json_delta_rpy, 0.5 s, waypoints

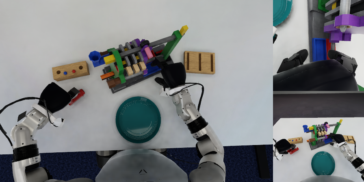R 359 -71 53, 34 54 -77, 78 29 55, 47, tips -14 52 126, -16 109 124, -48 41 56. L 257 266 51, 14 7 -99, 63 -78 3, 32, tips 9 57 124, 11 97 131, 47 35 55. Camera 155 15 692, 20 -1 -98, -3 -100 1

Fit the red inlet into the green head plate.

{"right": {"position": {"x": 0.1, "y": 0.8, "z": 0.0}, "rotation": {"roll": 0.1, "pitch": -0.1, "yaw": 0.1}, "grip": 0.53, "thumb": {"thumb_x": 0.0, "thumb_y": 0.2, "thumb_z": 0.0}, "index": {"index_x": 0.3, "index_y": -1.3, "index_z": -0.1}}, "left": {"position": {"x": 2.0, "y": -0.1, "z": 34.0}, "rotation": {"roll": 0.0, "pitch": -1.5, "yaw": -0.2}, "grip": 0.14, "index": {"index_x": 0.1, "index_y": 0.6, "index_z": 0.1}}}
